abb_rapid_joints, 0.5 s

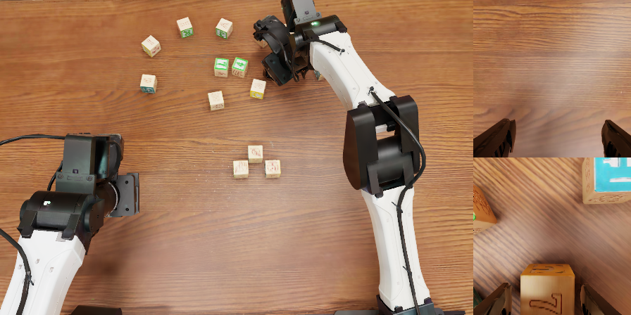R joints 15 148 127 -49 -11 -24, 554 -73 21, 29 27 -92, 66 -75 -1, 47. L joints -6 63 45 -49 -3 -6, 250 233 140, 40 0 -92, 1 -100 0, 55. Camera 29 28 909, 33 -1 -94, -2 -100 0
T_ROB_R: MoveAbsJ [14.5,148.1,126.7,-48.7,-10.8,-23.8], vmax, fine, tool0;
T_ROB_R: g_MoveTo 47.1;
T_ROB_L: MoveAbsJ [-5.6,62.9,45.3,-49.1,-3.2,-5.7], vmax, fine, tool0;
T_ROB_L: g_MoveTo 55.3;

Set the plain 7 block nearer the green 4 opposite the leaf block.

T_ROB_R: MoveAbsJ [14.7,148.1,126.7,-48.6,-10.8,-23.8], vmax, fine, tool0;
T_ROB_R: g_MoveTo 18.2;
T_ROB_L: g_MoveTo 56.1;
